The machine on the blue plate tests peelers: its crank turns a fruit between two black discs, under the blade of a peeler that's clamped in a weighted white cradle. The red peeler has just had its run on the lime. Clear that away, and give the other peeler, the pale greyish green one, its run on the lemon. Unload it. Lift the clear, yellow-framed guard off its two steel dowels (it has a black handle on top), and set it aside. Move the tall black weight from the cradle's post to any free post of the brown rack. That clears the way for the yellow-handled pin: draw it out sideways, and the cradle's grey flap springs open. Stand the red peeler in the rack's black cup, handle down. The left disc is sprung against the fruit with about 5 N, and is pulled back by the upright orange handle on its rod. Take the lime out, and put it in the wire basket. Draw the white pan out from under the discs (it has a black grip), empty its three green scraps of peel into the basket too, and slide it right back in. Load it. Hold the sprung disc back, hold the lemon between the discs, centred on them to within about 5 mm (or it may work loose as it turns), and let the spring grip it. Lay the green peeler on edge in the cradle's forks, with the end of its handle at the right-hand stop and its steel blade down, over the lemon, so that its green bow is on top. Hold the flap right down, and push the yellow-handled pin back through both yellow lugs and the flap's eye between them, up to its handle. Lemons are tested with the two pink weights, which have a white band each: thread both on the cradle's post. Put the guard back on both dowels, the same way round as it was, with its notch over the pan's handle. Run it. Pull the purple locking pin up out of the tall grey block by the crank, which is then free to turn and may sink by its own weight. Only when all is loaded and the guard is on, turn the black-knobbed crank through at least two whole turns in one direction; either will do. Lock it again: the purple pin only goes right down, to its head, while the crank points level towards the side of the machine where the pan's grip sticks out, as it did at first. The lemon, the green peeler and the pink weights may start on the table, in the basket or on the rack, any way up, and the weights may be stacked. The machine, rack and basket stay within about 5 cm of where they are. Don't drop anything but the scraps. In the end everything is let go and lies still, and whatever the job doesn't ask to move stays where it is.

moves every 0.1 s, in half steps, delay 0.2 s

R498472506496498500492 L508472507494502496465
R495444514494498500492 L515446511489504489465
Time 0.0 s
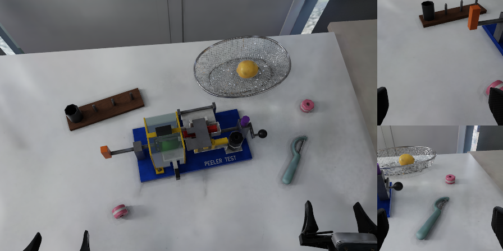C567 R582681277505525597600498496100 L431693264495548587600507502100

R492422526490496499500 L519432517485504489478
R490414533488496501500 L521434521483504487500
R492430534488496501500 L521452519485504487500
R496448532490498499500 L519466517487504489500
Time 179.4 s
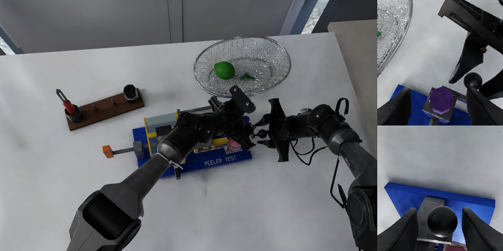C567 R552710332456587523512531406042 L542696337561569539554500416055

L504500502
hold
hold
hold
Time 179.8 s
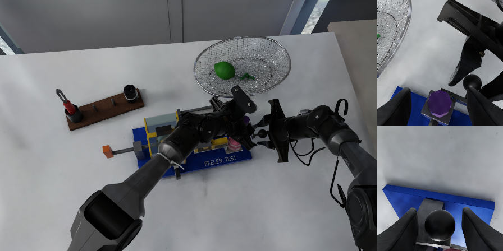C567 R553711332456587523511531406042 L543696337561569539554500416055

R500500500500498500481 L500500502500500498460
R500500500500498500481 L500500502500500498460
R500498500500498500490 L500500500500500500470
L500500500498500500490
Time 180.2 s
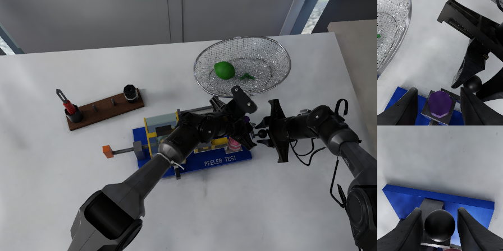C567 R553711332456587523511531406026 L543696337561569539554501416022

L500500500498500500492
L500500500500500500492
L498500500500500500492
R502492502 L500490502
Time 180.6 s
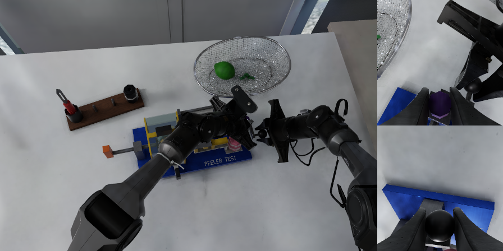C567 R553711332456587523511531406026 L543696337561569539554501416021

R504488504 L502480502502500498490
R502490502 L502470502
R502492502 L500462502
R502492502 L500452500
R502492502 L500444500
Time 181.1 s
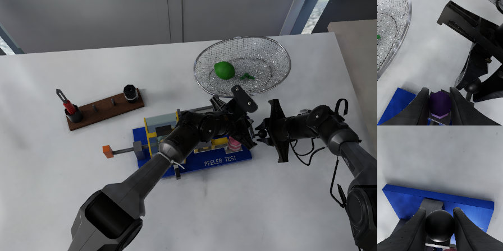C567 R553711332456587523511531406026 L543695337561569539553500415021

R502492502 L498446500
R502492502 L496450498500498498490
R502492502 L496462498
R502492502 L496472498
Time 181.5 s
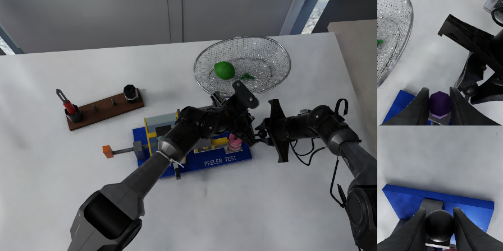C567 R553711332456587523511531405026 L543690337561569539554500416021

R502494502 L498480498
R502494502 L498484498
R502496502 L496486498
R502498502 L498486498
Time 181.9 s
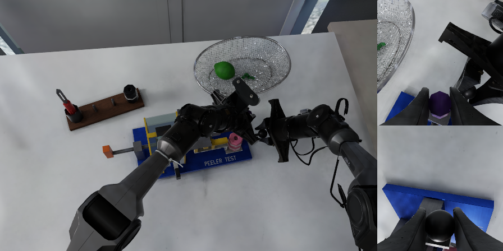C567 R553710332456587523512530405026 L543688338561569539555499416021

L498488498
L498492498
L500496500
L500498500
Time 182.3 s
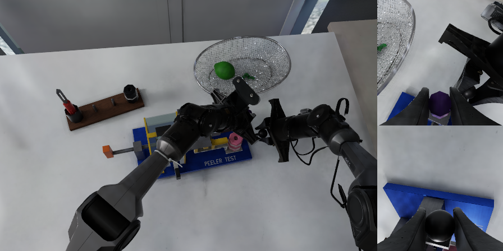C567 R553710332456587523512531405026 L543686337561569539554500416021

hold
hold
hold
R499474510
R499448520504500500500
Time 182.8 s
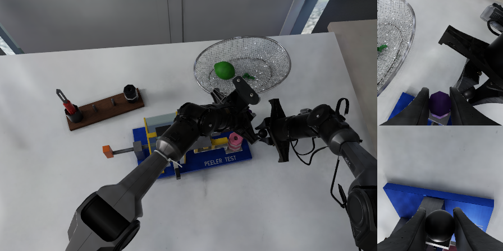C567 R553710332456587523512531405026 L543686337561569539554500416021

R493440542
R488446559
R487480569
R488504567
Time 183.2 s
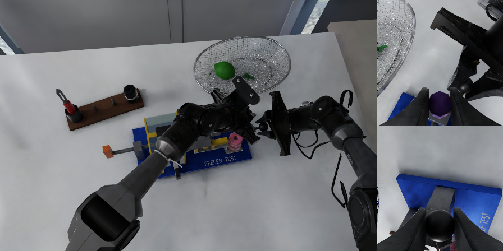C567 R551702338456586525512533407026 L543686337561569539554500416021

R491538550
R492566532496504500500
R498578506
R503586486
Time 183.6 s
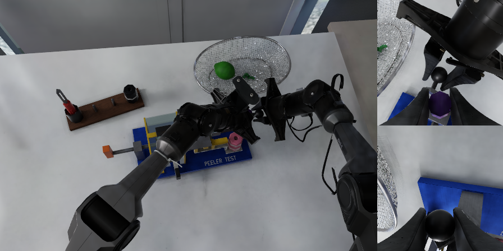C567 R550706345456587523513531406026 L543686337561569539554500416021

R509578454
R515568431492504501500
R520538413490502501500
R520504409490502501500
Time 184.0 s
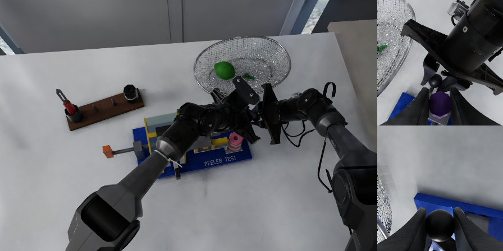C567 R550716343457586526512534407026 L543686337561569539554500416021

R514460445498502502500
R510434473502502500500
R504426500
R499422522
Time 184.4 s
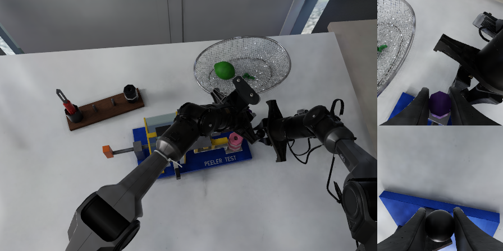C567 R552712332456587522513531406026 L543686337561569539554500416021

R491440548
R488460565
R488494563
R488514565500504502500
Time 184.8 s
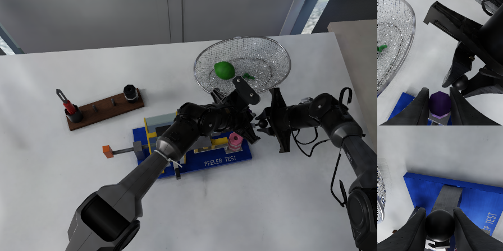C567 R551702339456587524513533406026 L543686337561569539554500416021

R491546546500504502500
R494572524498504502500
R500580496
R506586474496504502500
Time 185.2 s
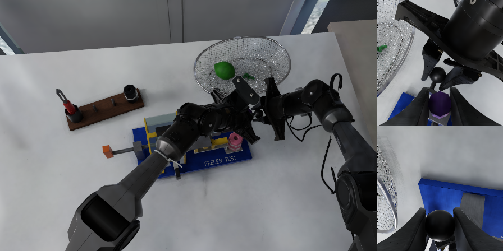C567 R550706346456587523513532406026 L543686337561569539554500416021

R512572445494504500500
R517562421490504499500
R520528409486504501500
R520490411490502501500
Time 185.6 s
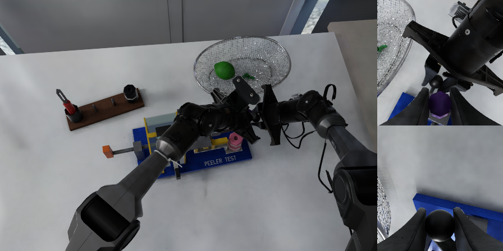C567 R550716342457586526513534407026 L543686337561569539554500416021

R513450451498502502500
R509426483502502502500
R501424512
R494426534
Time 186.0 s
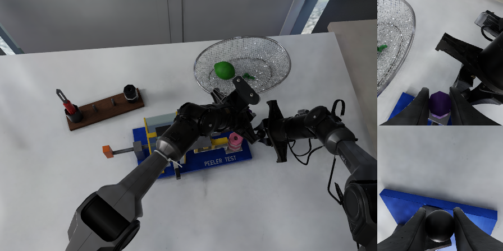C567 R553711332456587523513531406026 L543686337561569539554500416021

R490450555
R488474567
R490506561
R488524563500504502500
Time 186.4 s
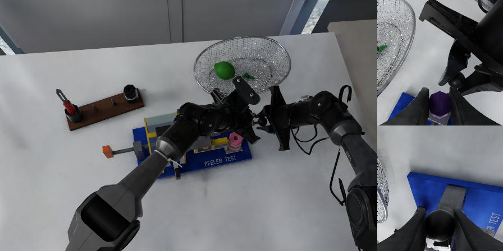C567 R551702339456587523514532406026 L543686337561569539554500416021

R491554540500506500500
R497578514498506500500
R503582484498506500500
R508584462496506502500
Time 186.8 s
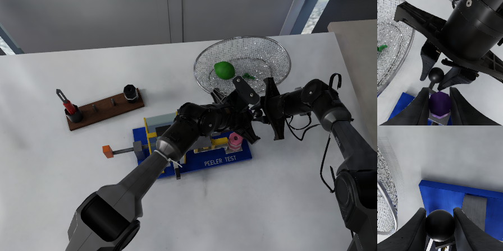C567 R550707346456587523514532406026 L543686337561569539554500416021

R514566435492504501500
R520546415488504501500
R520508413488504501500
R517474429494502502500
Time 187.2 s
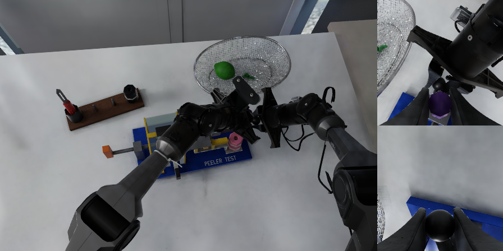C567 R551717340457587524513532406026 L543686337561569539554500416021

R511462461
R507458484500504502500
R504472496
R502486498
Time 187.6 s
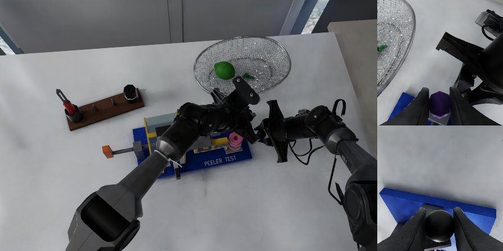C567 R553711332456587522513531406026 L543686337561569539554500416021

R502496500
hold
hold
hold
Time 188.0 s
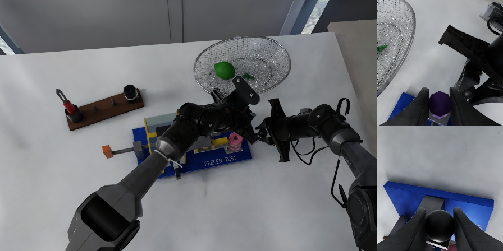C567 R553709332456587523513532406026 L543686337561569539554500416021

L500506498
L500514498500500502490
L500518498
L500520498
L500522498
L500522496498500502490
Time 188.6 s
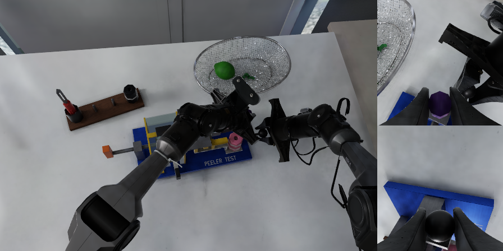C567 R553709332456587523512531406026 L543687337561569539555500416021

L502522496
L502522496
L502530496
L502534496
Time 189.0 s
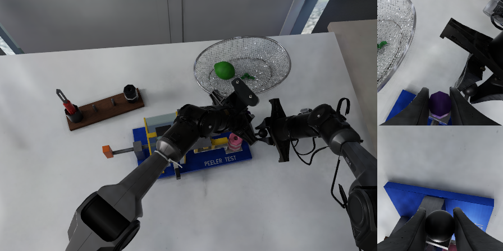C567 R553709332456587523512531406026 L542688337560569539555500416021

L502540496
L500542496
L500544496
L500544498
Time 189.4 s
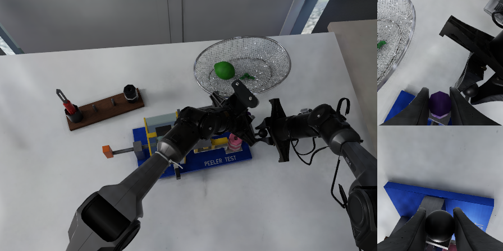C567 R553709332456587523512531406026 L543691337561569540555500416021

L500536498
L502528500500502500490
L502520500
L500516500
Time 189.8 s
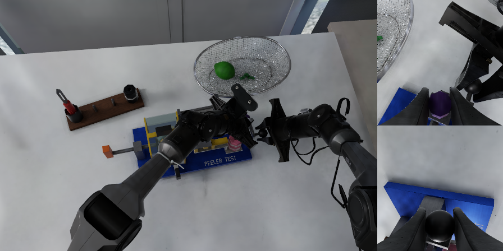C567 R553709332456587523512531406026 L543694337561569539554500416021

L500514500
L498514500
L498514500
L500512500
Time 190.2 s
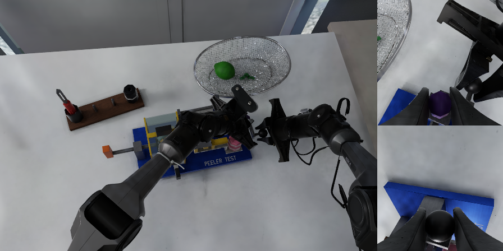C567 R553709332456587523512531406026 L543695337561569539554500416021

L500508500
L500504500
L500504500
L500504500
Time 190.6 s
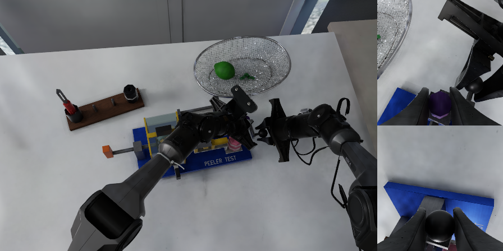C567 R553709332456587523512531406026 L543696337561569539554500416021

L500504500
L500504500
L500504498
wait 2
R500500500500500500517 L500502500500500502522
R500500500500500500517 L500502500500500502522
R498502498500500500510 L500502498500500500516
R492502495 L500494500
R492500495 L500488500
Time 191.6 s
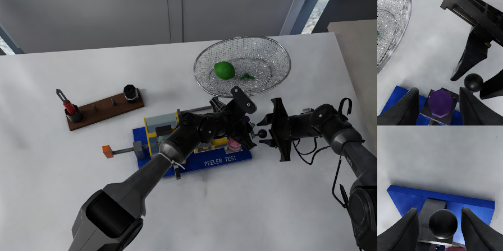C567 R554709332456587524510531406042 L543698337560570539554500416041

R490502493 L502488500
R492502495 L502488500
R503486488 L487482491500500500500
R513472483 L471476484
R528454474 L454460475502498502500
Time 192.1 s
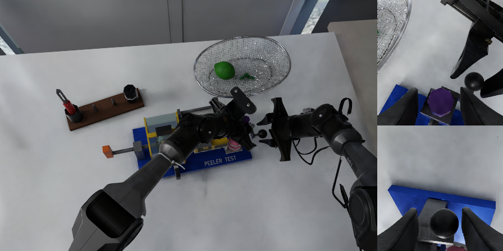C567 R554709332456587525510532406042 L543697337560570539554500416042

R542442467500498502500 L446448470506498502500
R552438467504500502500 L444440470512498503500
R556438472510500505500 L444436470518498503500
R547446479512498503500 L454444475518500503500
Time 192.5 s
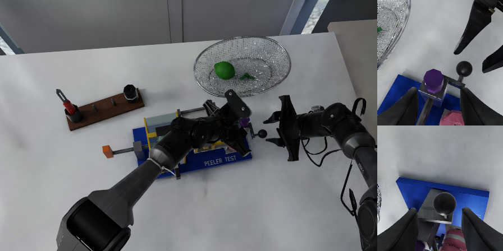C567 R559699330456586527510535407042 L536689331560570540554502416042

R541454485512498503500 L461456479516500503500
R529462492510498505500 L473464488514500503500
R522468493510498505500 L480468493512500503500
R512480495506498504500 L486480499508500503500
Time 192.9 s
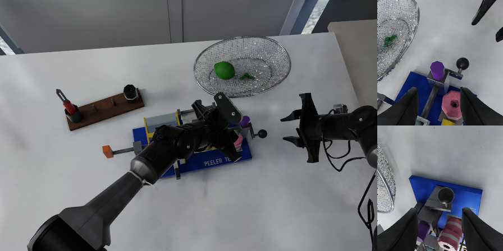C567 R567691328456583534510542410042 L530680326559566546554509416042

R504490496 L490490501
R498498496 L494500504
R498500496 L494504504
R498500496 L494504504
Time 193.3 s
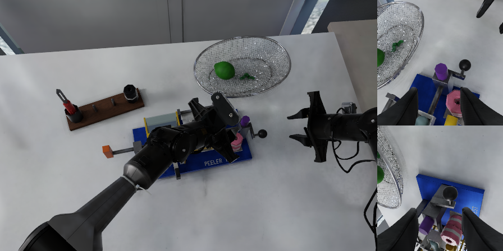C567 R569688328456582536511545411042 L529677326559565548553513416042

R498500496 L494504504
L496504502
hold
hold
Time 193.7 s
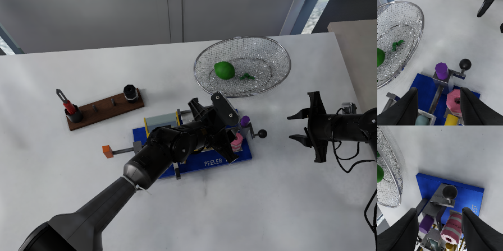C567 R568688327455582536511545411042 L529677326559565548553513416042

hold
hold
hold
hold
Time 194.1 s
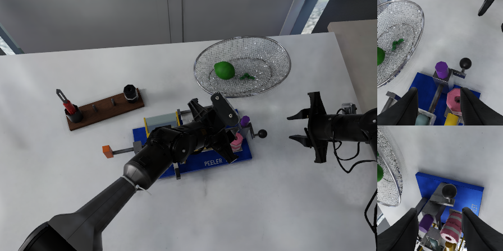C567 R568688327454582535510544411042 L528677326559565548553513416042

hold
hold
hold
hold
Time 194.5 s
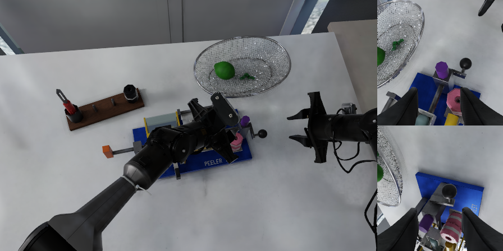C567 R568688327454582535510544411042 L528677326559565548553513416042

hold
hold
hold
hold
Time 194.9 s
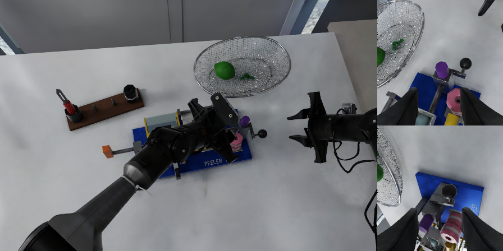C567 R568688327454582535510544411042 L528677326559565548553513416042

done
